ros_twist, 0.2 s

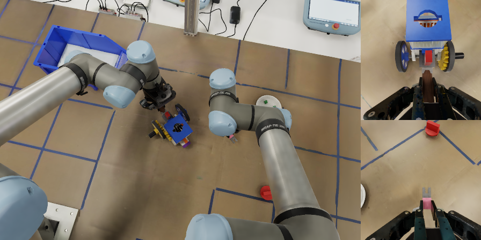R 529 -262 67, -24 -29 -93, -78 62 0, 20. L 569 29 100, -13 -14 -98, -76 66 0, 23. Camera 256 -122 972, 30 7 -95, 22 -98 0

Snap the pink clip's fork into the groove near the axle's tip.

right_twist: {linear: {x: 0.000, y: 0.000, z: 0.000}, angular: {x: 0.00, y: 0.00, z: 0.00}}
right_gripper: {position: 0.000}
left_twist: {linear: {x: 0.009, y: -0.008, z: -0.002}, angular: {x: 0.00, y: -0.01, z: -0.08}}
left_gripper: {position: 0.000}
